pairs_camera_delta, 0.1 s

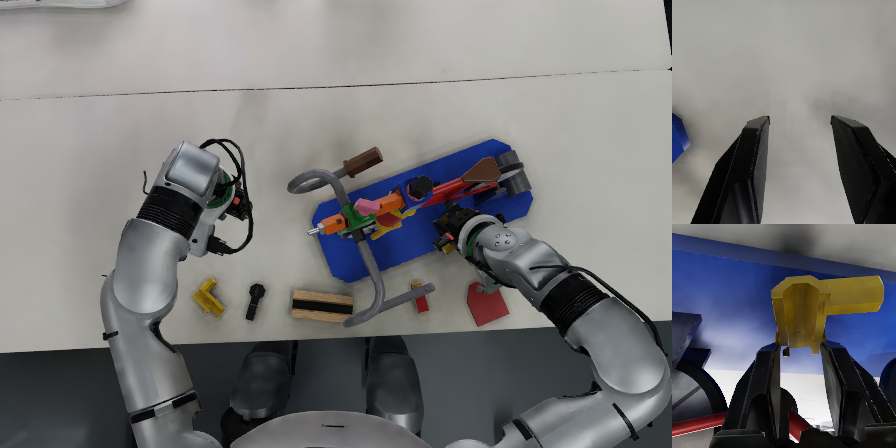R 162 -8 836, -29 -28 92, -80 59 -7, 20. L -148 -25 835, 16 19 97, -90 -38 22, 32. Camera 862, -1 -15 -99

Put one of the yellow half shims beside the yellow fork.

R: position x=+0 y=+0 z=+0 grip=-20 | L: position x=-6 y=+26 z=-2 rotation rx=-6.3 ry=-5.5 rz=+6.1
